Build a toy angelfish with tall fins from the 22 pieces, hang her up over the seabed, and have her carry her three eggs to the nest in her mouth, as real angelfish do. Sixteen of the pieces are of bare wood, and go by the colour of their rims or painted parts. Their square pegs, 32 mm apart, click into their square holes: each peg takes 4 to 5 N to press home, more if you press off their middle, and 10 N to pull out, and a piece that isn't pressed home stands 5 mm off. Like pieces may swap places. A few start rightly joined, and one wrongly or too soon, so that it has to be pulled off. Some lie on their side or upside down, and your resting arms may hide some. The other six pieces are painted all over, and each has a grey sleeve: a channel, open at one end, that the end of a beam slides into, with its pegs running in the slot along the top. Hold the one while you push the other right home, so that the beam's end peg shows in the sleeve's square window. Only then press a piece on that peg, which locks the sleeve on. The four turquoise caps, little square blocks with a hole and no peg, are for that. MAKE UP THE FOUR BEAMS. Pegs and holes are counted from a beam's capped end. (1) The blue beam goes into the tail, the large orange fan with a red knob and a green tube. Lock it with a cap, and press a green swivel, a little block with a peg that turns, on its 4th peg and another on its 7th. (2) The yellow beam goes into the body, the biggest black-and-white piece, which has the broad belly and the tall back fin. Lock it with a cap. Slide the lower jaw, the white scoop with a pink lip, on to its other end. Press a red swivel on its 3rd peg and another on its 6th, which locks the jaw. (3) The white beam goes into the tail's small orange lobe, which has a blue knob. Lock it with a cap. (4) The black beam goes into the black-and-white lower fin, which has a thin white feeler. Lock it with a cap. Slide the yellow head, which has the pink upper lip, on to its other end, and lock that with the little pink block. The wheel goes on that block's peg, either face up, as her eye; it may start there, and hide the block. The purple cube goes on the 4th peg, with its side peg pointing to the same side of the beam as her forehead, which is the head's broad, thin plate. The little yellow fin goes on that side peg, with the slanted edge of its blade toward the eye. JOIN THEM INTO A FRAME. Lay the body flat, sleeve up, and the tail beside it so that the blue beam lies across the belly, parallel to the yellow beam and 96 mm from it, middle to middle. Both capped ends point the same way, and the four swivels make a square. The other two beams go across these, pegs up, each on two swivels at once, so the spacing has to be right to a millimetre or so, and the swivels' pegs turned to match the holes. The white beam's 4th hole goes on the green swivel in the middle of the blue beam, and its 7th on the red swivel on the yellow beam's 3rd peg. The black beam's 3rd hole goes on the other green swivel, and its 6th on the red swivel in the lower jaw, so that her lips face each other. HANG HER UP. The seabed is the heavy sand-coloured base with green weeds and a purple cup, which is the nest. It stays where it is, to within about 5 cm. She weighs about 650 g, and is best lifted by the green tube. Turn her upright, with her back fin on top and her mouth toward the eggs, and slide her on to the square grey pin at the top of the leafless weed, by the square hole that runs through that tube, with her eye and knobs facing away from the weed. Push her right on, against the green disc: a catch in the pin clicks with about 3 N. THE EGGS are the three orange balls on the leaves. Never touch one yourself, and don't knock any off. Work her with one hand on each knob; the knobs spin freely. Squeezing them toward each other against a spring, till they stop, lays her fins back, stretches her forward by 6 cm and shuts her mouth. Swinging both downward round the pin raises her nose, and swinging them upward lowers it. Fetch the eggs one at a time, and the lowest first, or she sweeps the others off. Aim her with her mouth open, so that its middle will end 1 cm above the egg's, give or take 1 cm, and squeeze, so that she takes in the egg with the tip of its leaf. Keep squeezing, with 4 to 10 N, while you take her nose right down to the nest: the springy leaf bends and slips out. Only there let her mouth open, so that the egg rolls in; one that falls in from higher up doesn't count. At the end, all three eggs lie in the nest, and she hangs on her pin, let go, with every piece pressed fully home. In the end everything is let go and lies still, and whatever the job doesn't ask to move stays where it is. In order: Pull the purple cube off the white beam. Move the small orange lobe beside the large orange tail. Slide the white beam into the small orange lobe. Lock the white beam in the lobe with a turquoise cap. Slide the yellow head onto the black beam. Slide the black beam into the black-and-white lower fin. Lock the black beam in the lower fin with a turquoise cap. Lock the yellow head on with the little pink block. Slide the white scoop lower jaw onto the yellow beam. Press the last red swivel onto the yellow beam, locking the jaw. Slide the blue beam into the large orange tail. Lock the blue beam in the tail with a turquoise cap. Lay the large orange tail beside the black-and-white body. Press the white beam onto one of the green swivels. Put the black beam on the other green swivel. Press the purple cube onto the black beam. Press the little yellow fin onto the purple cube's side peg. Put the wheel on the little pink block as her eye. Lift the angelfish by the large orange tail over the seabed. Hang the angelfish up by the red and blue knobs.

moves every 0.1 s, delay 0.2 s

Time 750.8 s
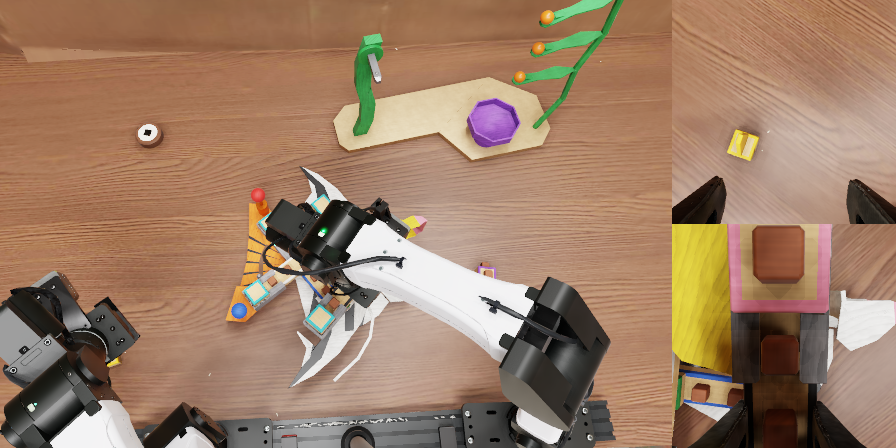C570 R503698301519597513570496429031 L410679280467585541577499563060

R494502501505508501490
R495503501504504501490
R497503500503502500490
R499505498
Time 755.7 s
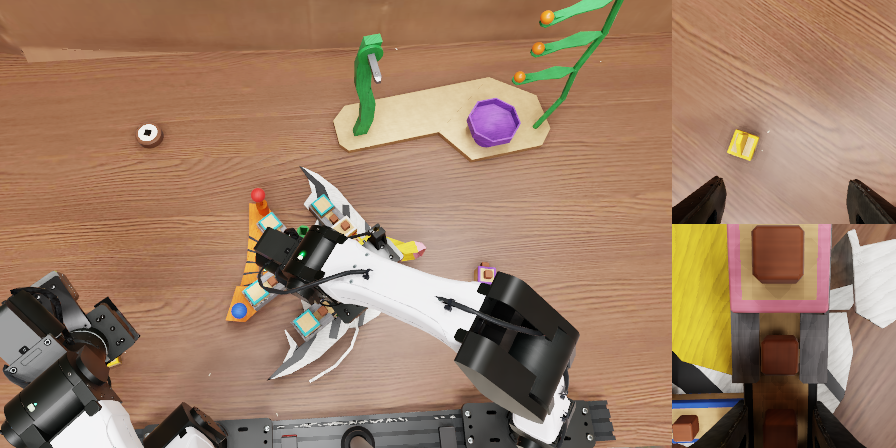C570 R501707299522596516563499423031 L410679280467585541577499563060

R500503502499502502490
R500502501
R502502500
R502502500
R502502500
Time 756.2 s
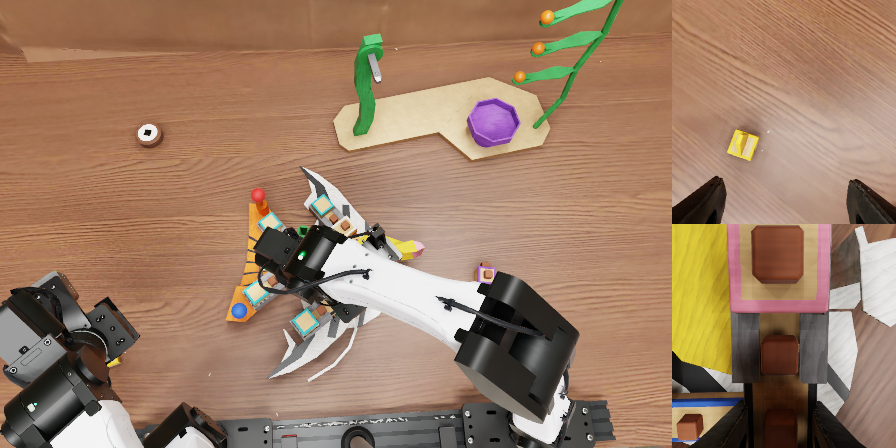C570 R501708300521596516563499422031 L410679280467585541577499563060

R502502500
R502502500
R502502500
R502502500
R502502500
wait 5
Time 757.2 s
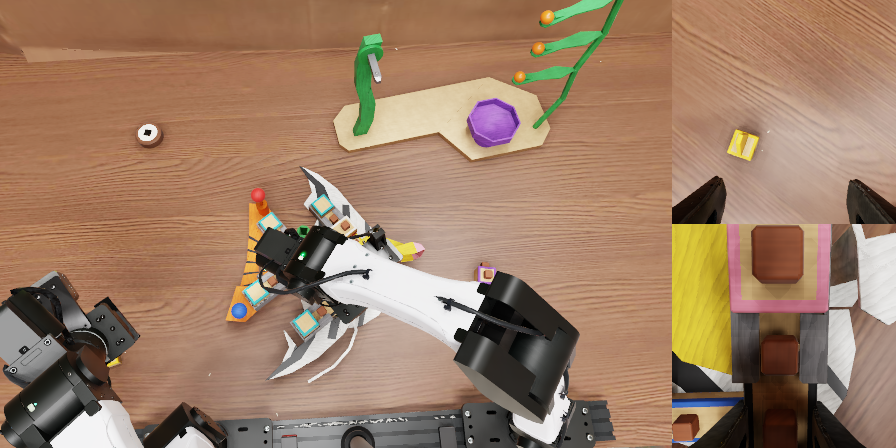C570 R501708299521597515563499422031 L410679280467585541577499563060

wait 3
R501500501
R502502501501500499490
R502501501
hold
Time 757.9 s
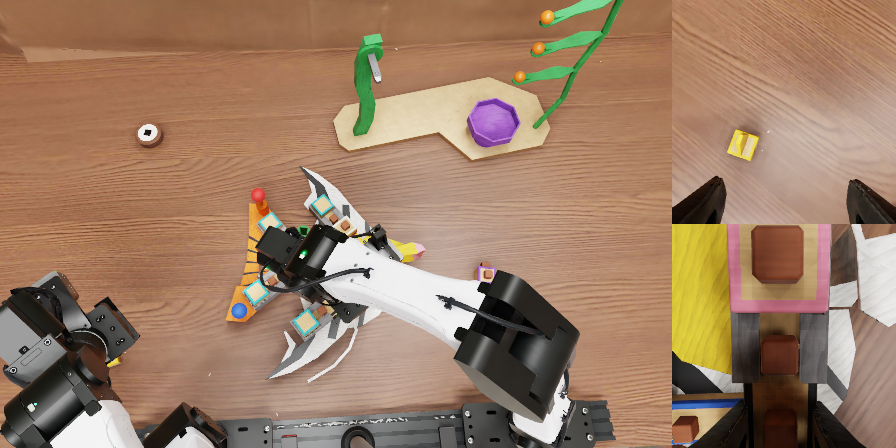C570 R501708299521597515562499422031 L410679280467585541577499563060

hold
hold
R500500501
R499501501500500500490
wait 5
R499501501
hold
hold
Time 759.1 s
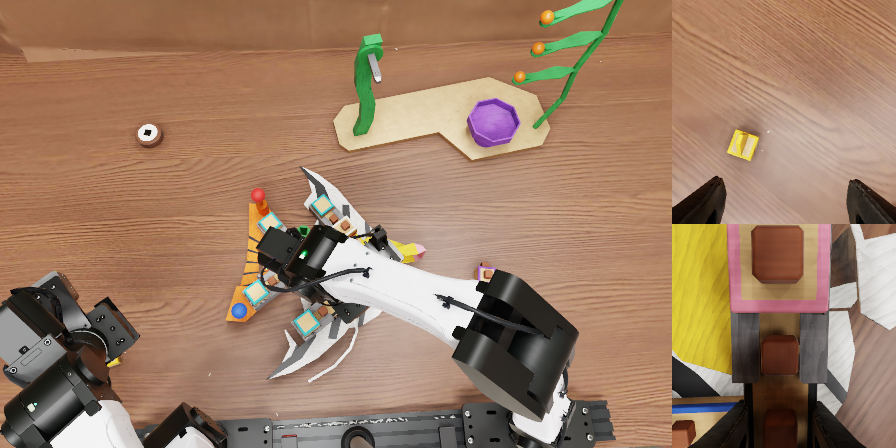C570 R501709299521597514562498422031 L410679280467585541577499563060

hold
hold
hold
R499499500500499500490
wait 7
R499499500500498500490
hold
hold
hold
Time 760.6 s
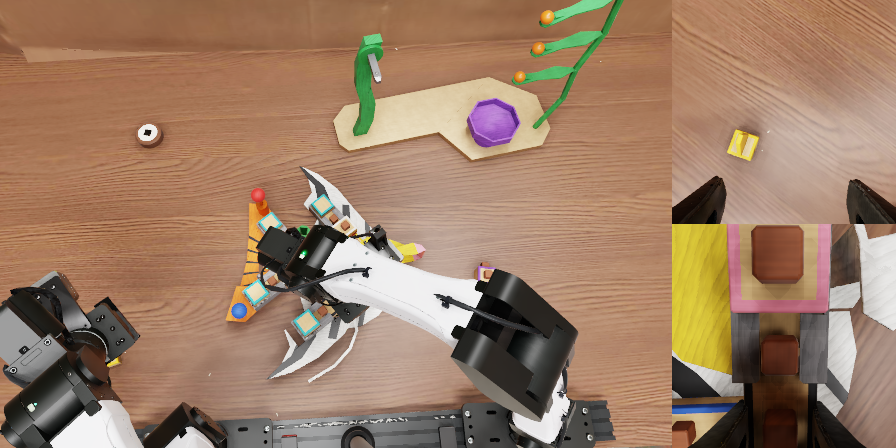C570 R501709299521597514563498422031 L410679280467585541577499563060

hold
R499502500
R499505500500500499490
R500508500
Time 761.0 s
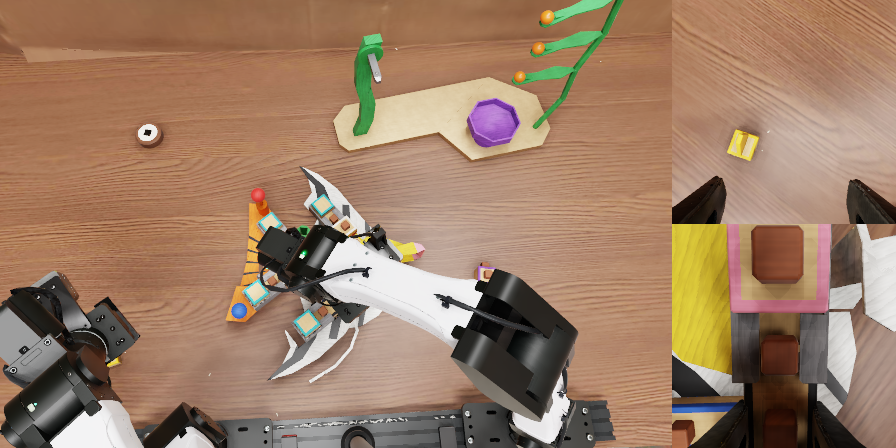C570 R501709299521597514563498423031 L410679280467585541577499563060

R500508500499501498490
R501505499
R500502500
hold
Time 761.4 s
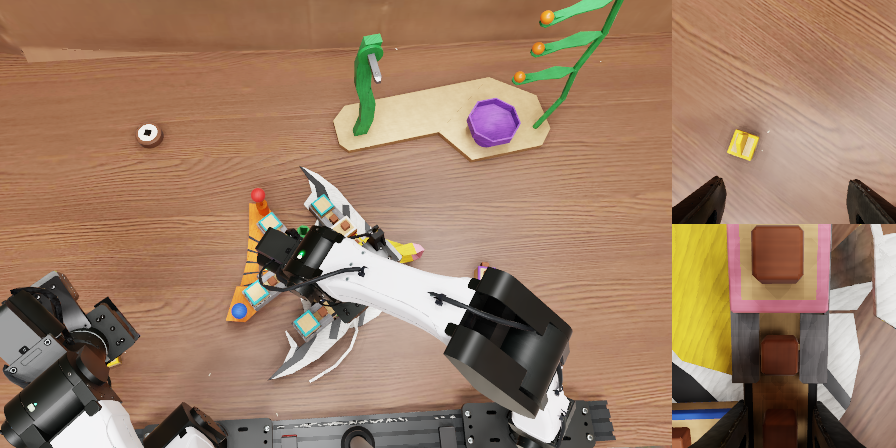C570 R501711299522597514563497423031 L410679280467585541577499563060

hold
R499501499501500501490
R499501499503500502490
R502515493498501501490
R503529486494501500490
R504527485493501500490
R505532480490501499490
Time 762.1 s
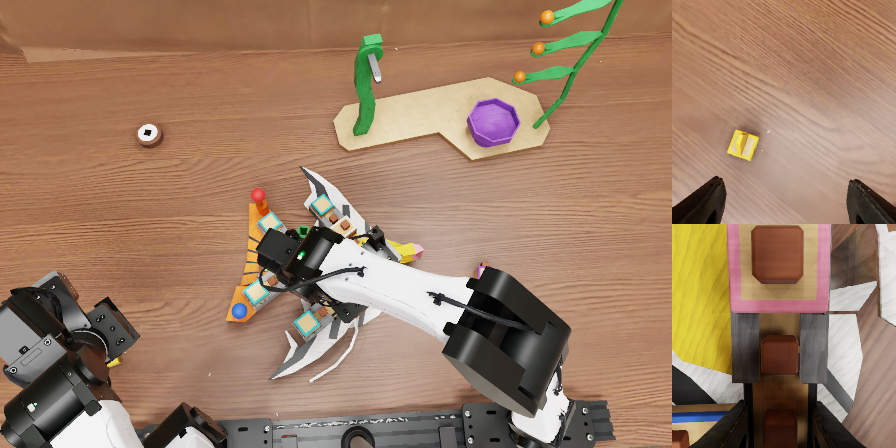C570 R501712300521597515563498423031 L410679280467585541577499563060

R506540475486501498490
R503540474485501500490
R500540473484502501490
R500540472484502501490
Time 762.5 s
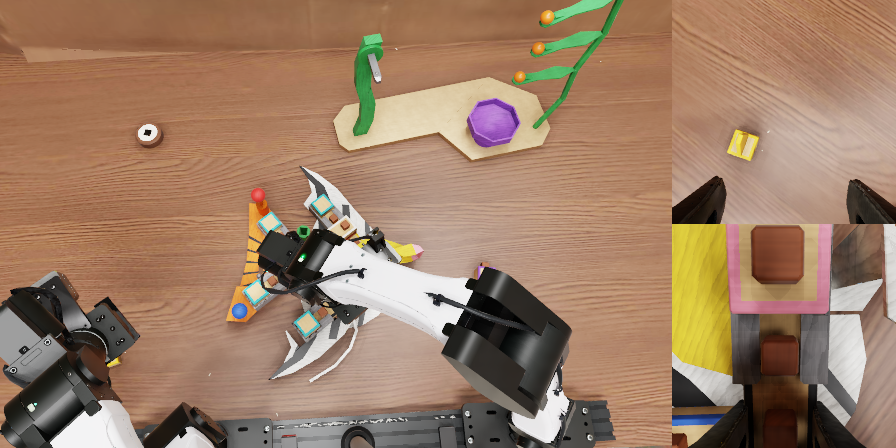C570 R501712300521597516563499422031 L410679280467585541577499563060

R500540473484502501490
R506539475486501498490
R511538478488501495490
R511538478488501495490
R510538478488501496490
R508529483491501497490
R507519488494501497490
R504510493497500498490
R502501498500500500490
R502501498
R502502497
R502502497
R502502497
R502502497
R502502497
R502502497
R502502497
R502502497
R502502497
R502501497
R502502497
R501501498
R502501498
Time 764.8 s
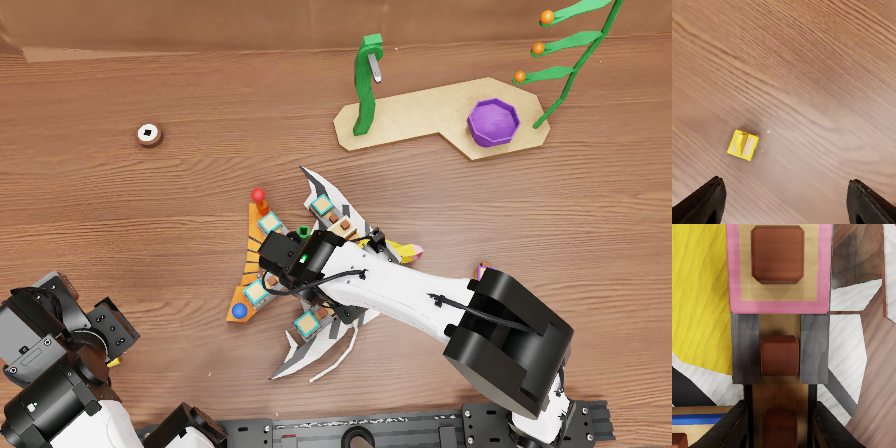C570 R501712300520597516563499423031 L410679280467585541577499563060

R502502497499500499528
R501501498499500499528
R501501498499500499523
hold
hold
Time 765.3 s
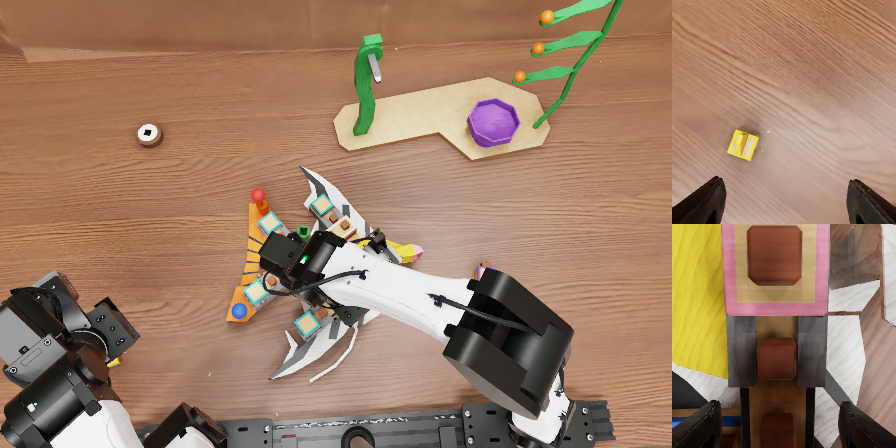C570 R501713299521597516563499423057 L410679280467585541577499563060

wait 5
R499486499500500500513
R499472500500500500513
R495460502501500502506
R490452505503500505500
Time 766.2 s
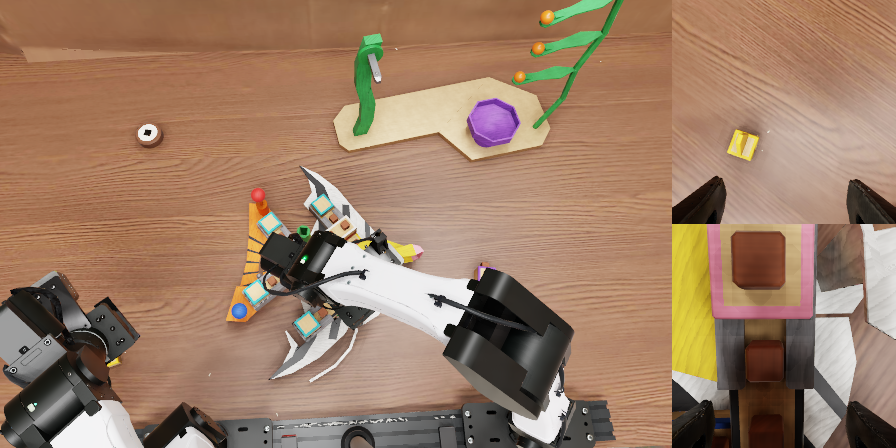C570 R504711298525596513563494423070 L410679280467585541577499563060

R491461505504500506500
R491471506504500507500
R492479505504500506500
R494482504503500505500
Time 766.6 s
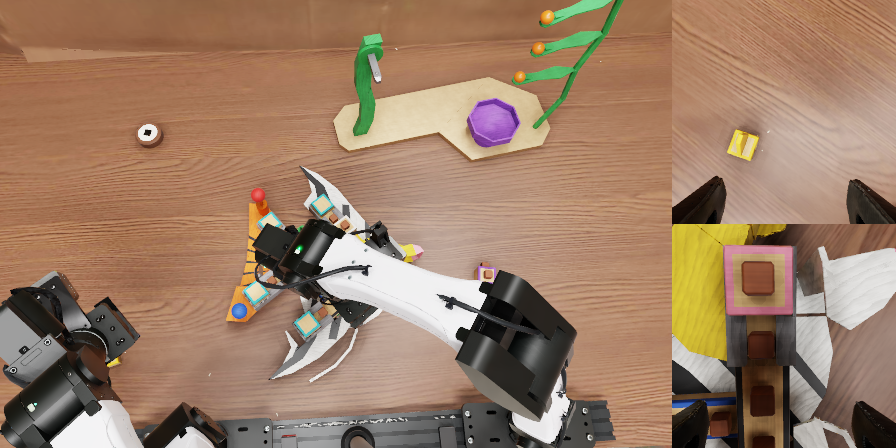C570 R503704298525596513563494422070 L410679280467585541577499563060

R494483504503500505500
R494483503503500505500
R494483503503500505500
R495483504503500505500
R494483504503500505500
R495483504503500505500
R495483504503500505500
R495483504503500504500
R495483504504500504500
R494483504504500505500
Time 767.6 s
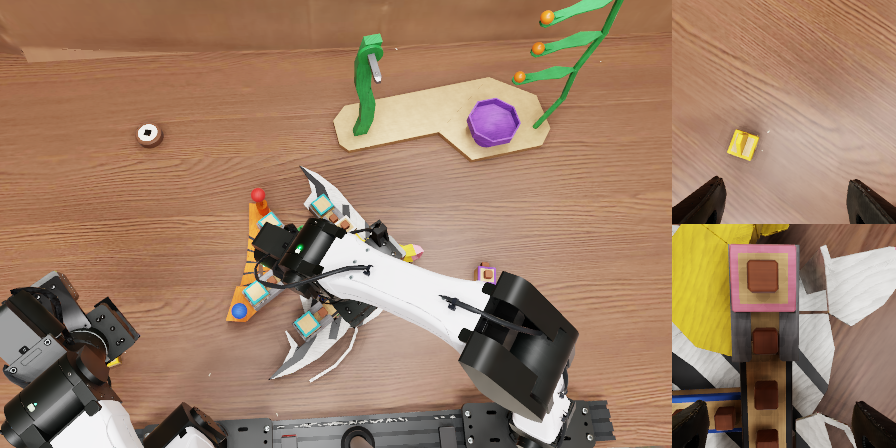C570 R503703298525596512563494422070 L410679280467585541577499563060

R494484504504500505500
R494484504504500505500
R507478506505495504486 L493498497500492500500
R520472507506490503486 L486495495500484500500
R534473509508486502493 L481495493500480500500
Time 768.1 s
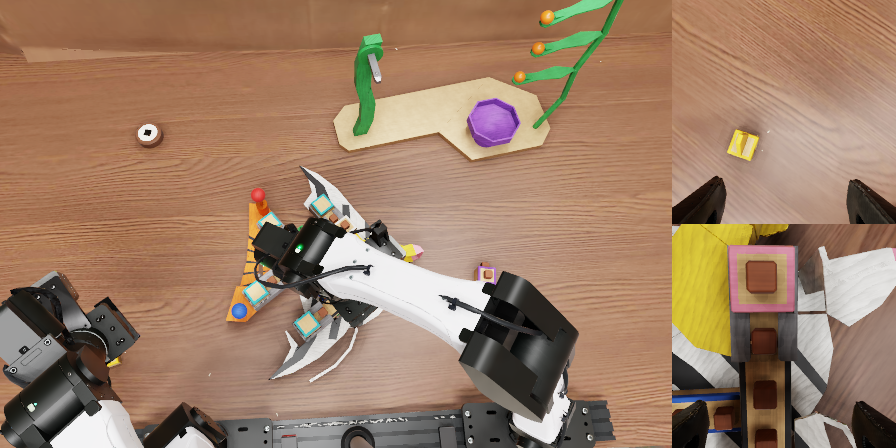C570 R503702298524596513564494424060 L410679280467585540576499565060

R542478511509484500500 L478494493500478501500
R545485513508484498500 L478494493500479502500
R546489512508483497500 L478496494501479503500
R547491512508482497500 L478498494501479503500
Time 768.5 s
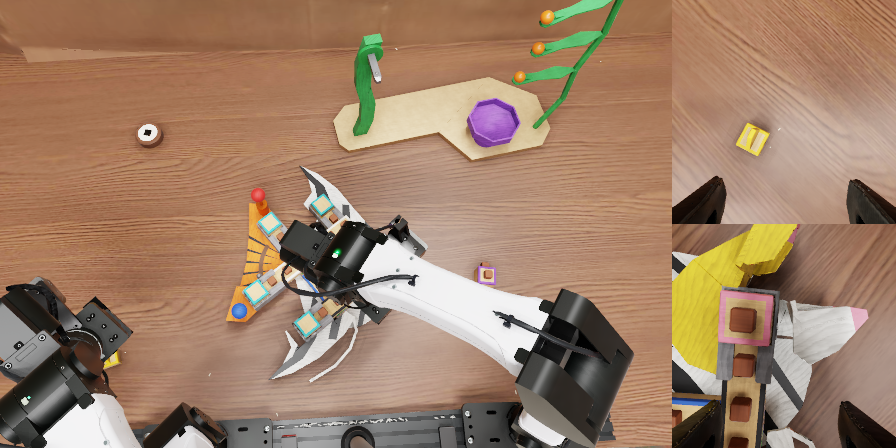C570 R515698299520596521574499433057 L405680278462587532563499578060

R547491510508482496500 L480500493501479502500
R547491510508481496500 L483506492500479502500
R547492510508481495500 L485509493500479502500
R547492510507482495500 L488514492499479501500
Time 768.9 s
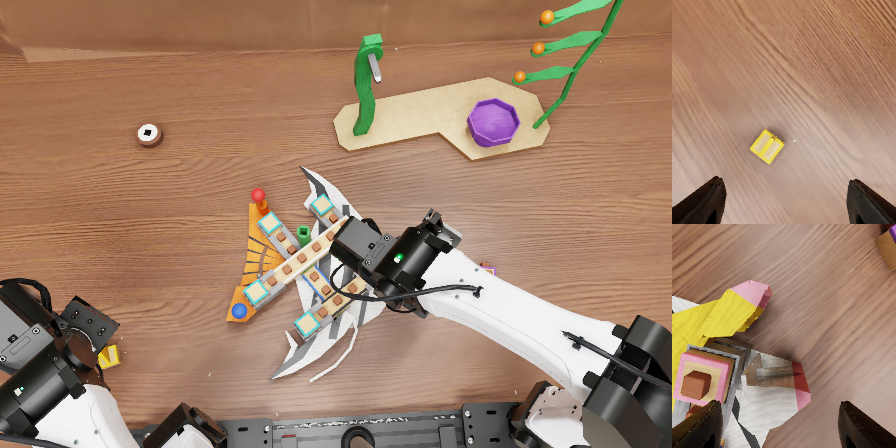C570 R527698302517594528583502444057 L401680277456586527550498587060

R546493509507481495500 L492518492498479500500
R547494508507480494500 L495519493498479500500
R545495507507480494500 L495519494499480501500
R544498506506480494500 L495518494499478502500
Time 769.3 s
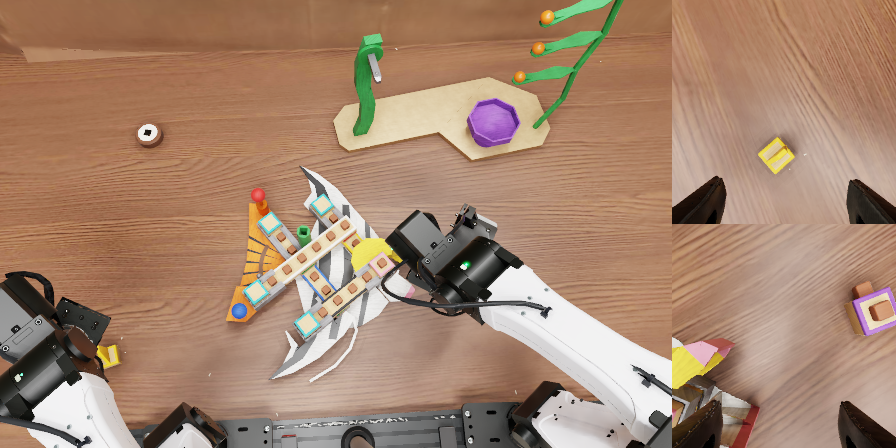C570 R542697305513592537590504457057 L398685276453586517533499595060

R543502505505479494500 L496519493499478502500
R538504502504480495500 L497518493499479501500
R525515500504479495500 L497520493499476502500
R514526499504478496500 L497522494499474502500
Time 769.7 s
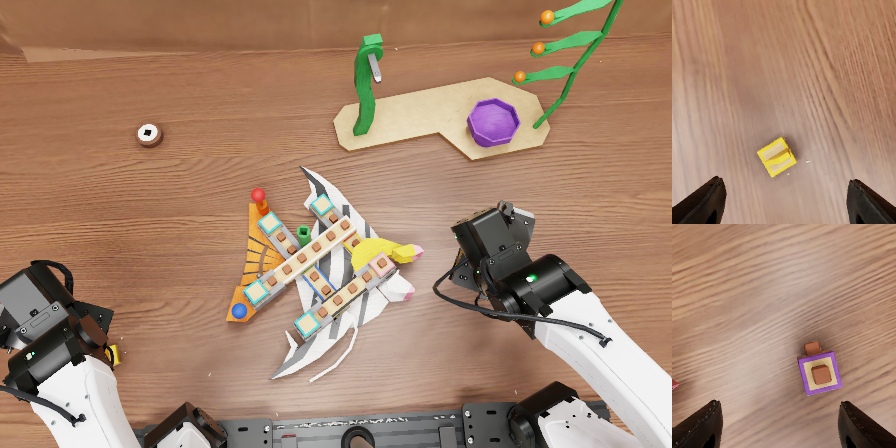C570 R557698308511589545595503470057 L397690275451587508515499599060

R506529496501482496500 L497525493499472502500
R502524495500487497500 L497524493499470503500
R500518498501492499500 L497524493499470504500
R501519498500496499500 L497523493500471504500
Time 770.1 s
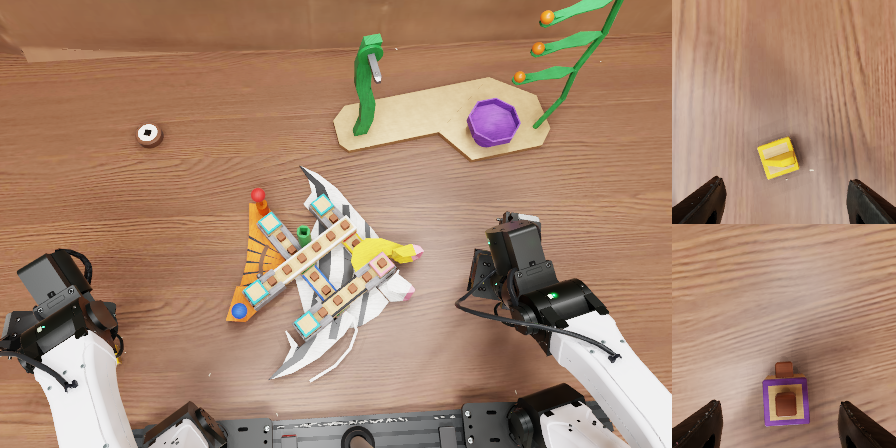C570 R560706308505587549599501487057 L397698275452587494491501600060

R502515497 L497515493500478504500
R502509497 L498513494500484504500
R501502499 L498512496500489504500
L499513495499491503500
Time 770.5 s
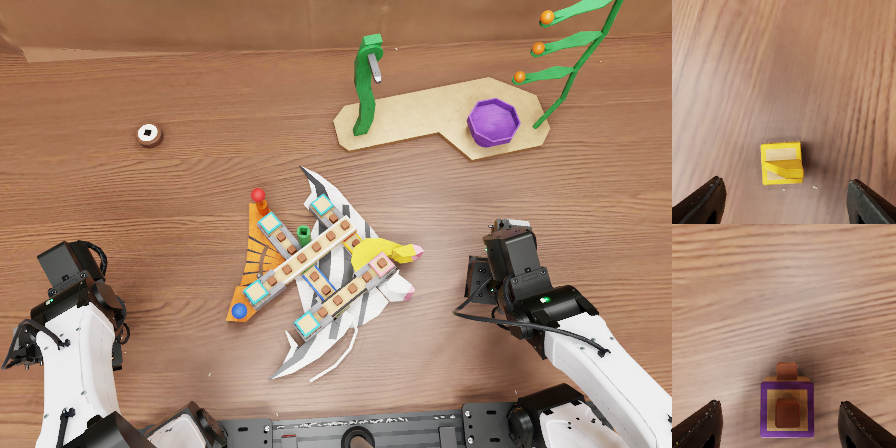C570 R560710308505587549600500491057 L397704275454587483467500594060

R502501499 L500510494498494503500
R502501499 L500509494498496503500
L499509495497498503500
L500511495497499502500
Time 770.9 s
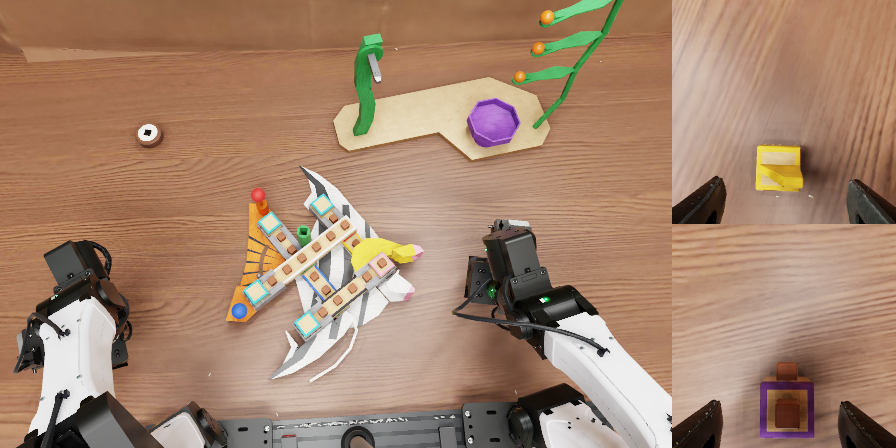C570 R560710308505587549600500491057 L396707275454587482462499592060

L500511495497500502500
L500510494497500502500
L500507494496500501500
R500498501 L500505494496500501500
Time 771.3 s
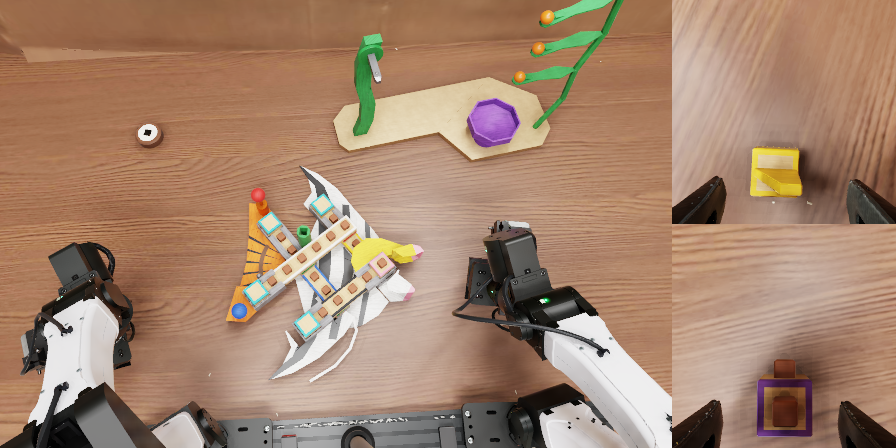C570 R561711308505587548600500491057 L396709275453587482461498592060

R499498501 L500503495496500502500
L500502495497500502500
L500502495497500502500
L500502495497500502500
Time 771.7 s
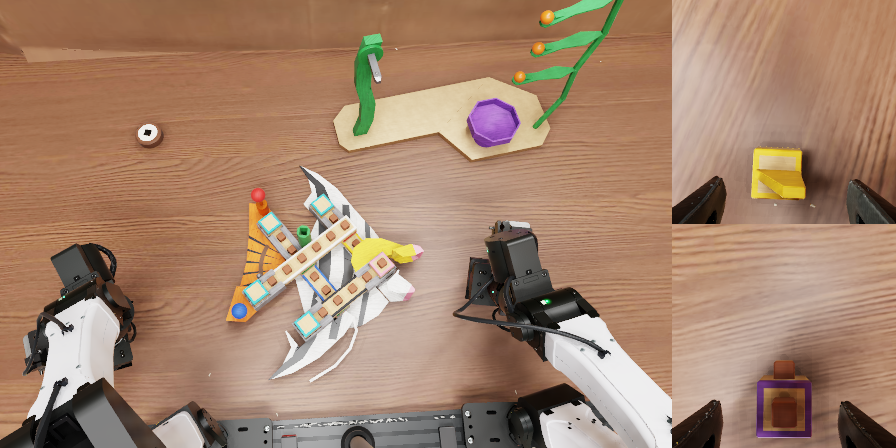C570 R561711308504587549600500491057 L396710274454587481461499592060

L500502495497500502500
L500502495497500502500
L500502495497500502500
L500502495497500502500
L499502496
L499501497
hold
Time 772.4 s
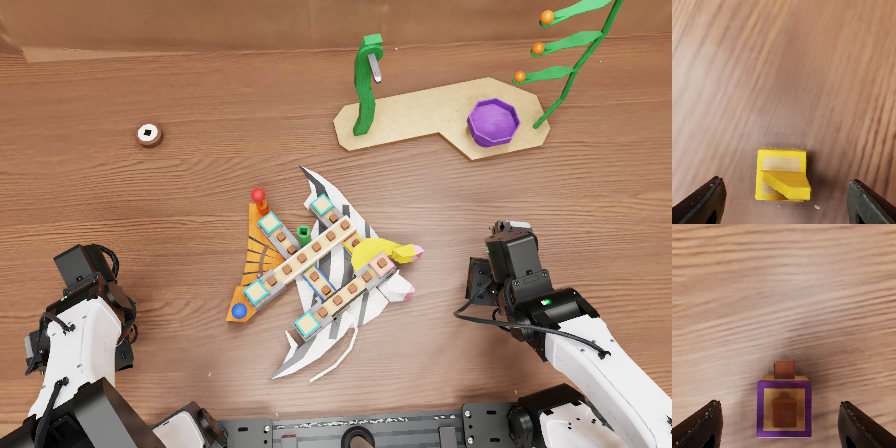C570 R561711308504587549600500491057 L397710273453586480461500592060

hold
hold
hold
hold
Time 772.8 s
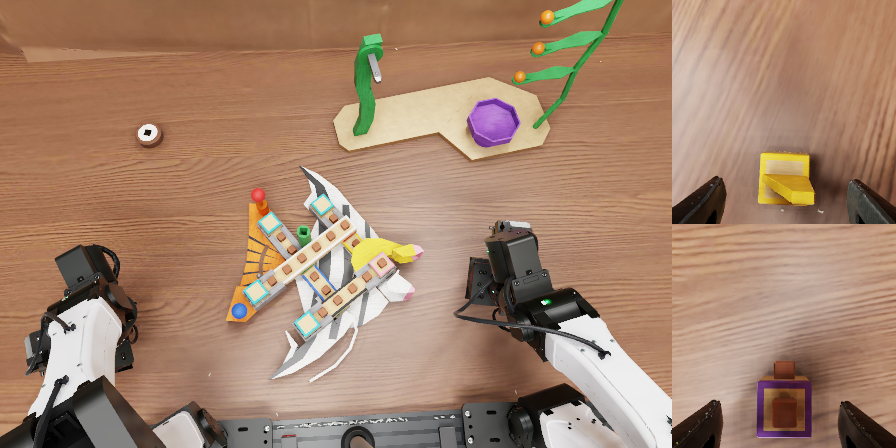C570 R561711308504587549600500491057 L396710273452585479461501592060

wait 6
R501507501 L499507500500501499500
R501513501 L498513500501502499500
R502518499 L499516497500503498500
R503519496497500499500 L500514496499504498500
R503514496497500499500 L500509496498503497500
R502511497 L500508497498502497500
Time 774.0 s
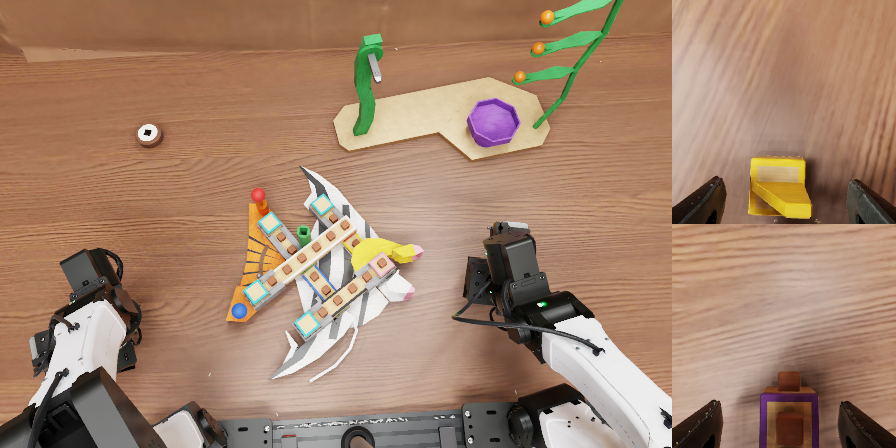C570 R560715309504586552600502491057 L396715274451585482463499593060

R501511498 L500508499
R501513497 L500510499
R502512496497500499500 L501508498
R502511497497500499500 L501507498
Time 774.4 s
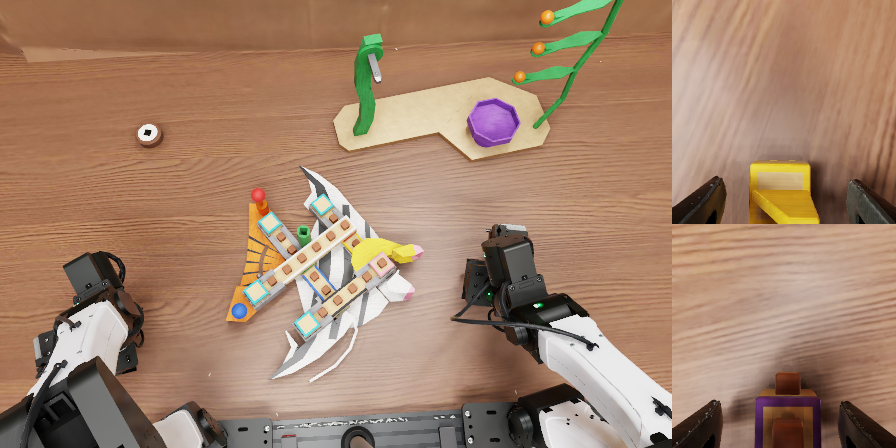C570 R560717309503585552600502491057 L396717273451585481464500593060

R501510498 L500506498
R502509497 L500505499
R502508496 L501504498
R502506497498500499460 L500503499500500498460
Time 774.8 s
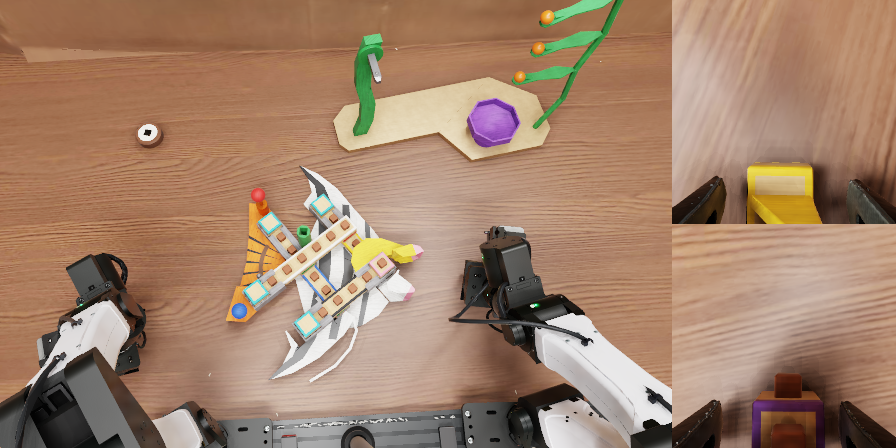C570 R560719309503586551600502491057 L396719273451585481464500593060

R502505498498500499460 L500502499501500498460
R502505498497500499465 L500502499501500498461
R502505498497500499470 L500501499500500498471
R501504498498500499470 L500501500501500498471
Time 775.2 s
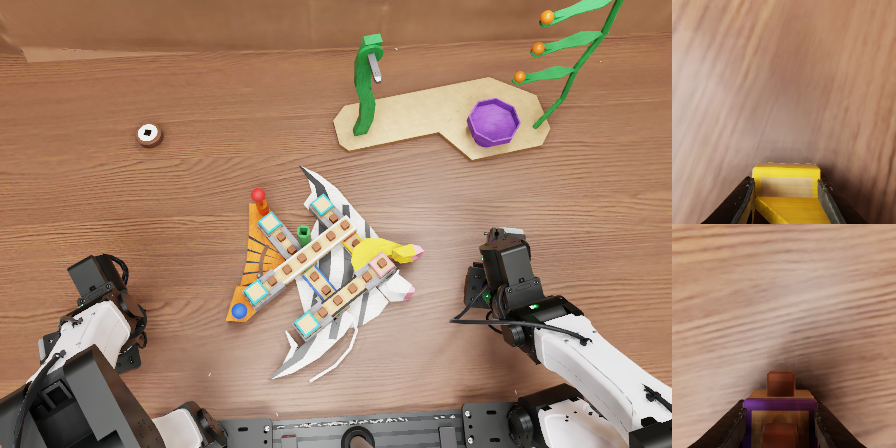C570 R560719309503586551600502491031 L396719273451585481464500593031

R501504498498500499470 L500500500501500498471
R501504498
R501504498
R502504498
R502504498
R501504498
R501504498
R501504498
